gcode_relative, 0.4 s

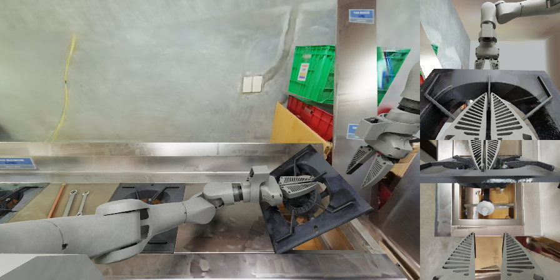R 206 -471 157, 0 14 -99, 100 0 0, 59. L 195 -320 141, 0 -99 17, -100 0 2, 5. Base. Camera -220 23 553, 86 0 -50, 0 -100 0

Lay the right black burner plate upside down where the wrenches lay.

T1 G91 G1 X0.1 Y21.4 Z-14.8 A10.5 B-0.4 C0.1 S59.6
T2 G91 G1 X0.0 Y0.0 Z0.0 A-0.1 B0.3 C0.1 S0.0
